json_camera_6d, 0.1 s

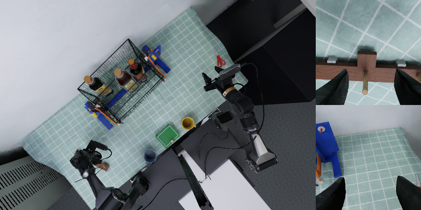R 241 -151 803, -37 -70 61, 89 -46 1, 59. L -372 292 998, -11 24 97, 92 40 1, 50. Camera 1085, 0 -4 -100
{"right": {"position": [0.241, -0.151, 0.803], "rotation": [-0.270, -0.552, -0.789, 0.890, -0.456, 0.015], "gripper": 0.059}, "left": {"position": [-0.372, 0.292, 0.998], "rotation": [0.384, -0.886, 0.261, 0.917, 0.399, 0.008], "gripper": 0.050}}

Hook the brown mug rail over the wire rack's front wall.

{"right": {"position": [0.241, -0.151, 0.803], "rotation": [-0.269, -0.554, -0.788, 0.890, -0.455, 0.016], "gripper": 0.060}, "left": {"position": [-0.374, 0.286, 1.013], "rotation": [0.420, -0.827, 0.373, 0.894, 0.447, -0.014], "gripper": 0.052}}
